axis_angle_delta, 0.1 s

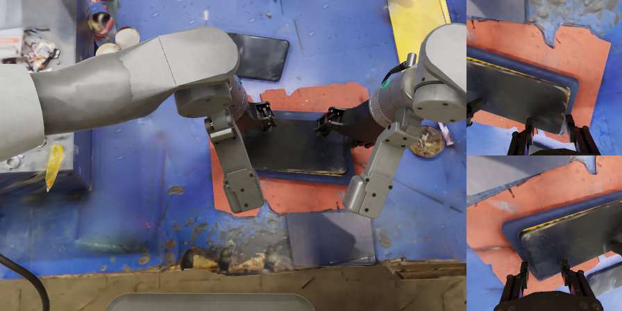R 408 -187 43, 6 26 -96, 22 94 26, 43. L 416 -57 44, 6 -26 -96, -19 95 -26, 43. Camera 143 -7 875, 27 -3 -96, -1 -100 3

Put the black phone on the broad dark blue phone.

right position: 0.3 0.8 0.3; rotation: 0.95 -0.07 0.30 1.6; gripper: 4.2
left position: -0.1 -1.5 0.2; rotation: -0.91 0.04 -0.40 1.7; gripper: 4.2
